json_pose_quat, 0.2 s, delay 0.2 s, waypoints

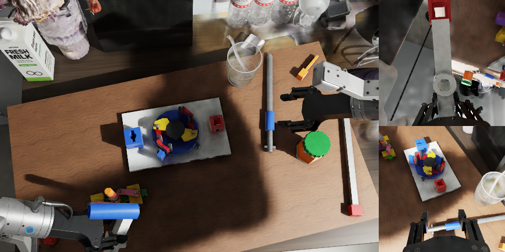R 416 -243 249, 32 72 -62, 92 -39 3, 51. L 255 132 247, -25 -76 -60, 92 -1 -38, 24. Camera 169 19 1042, 31 -7 -95, -23 -97 0
{"right": {"position": [0.416, -0.243, 0.249], "rotation": [0.231, -0.747, -0.502, -0.371], "gripper": 0.051}, "left": {"position": [0.255, 0.132, 0.247], "rotation": [0.166, 0.574, 0.685, -0.417], "gripper": 0.024}}

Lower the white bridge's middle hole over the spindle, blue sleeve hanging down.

{"right": {"position": [0.372, -0.100, 0.284], "rotation": [0.387, -0.529, -0.524, -0.544], "gripper": 0.050}, "left": {"position": [0.293, 0.112, 0.317], "rotation": [0.419, 0.457, 0.538, -0.571], "gripper": 0.012}}
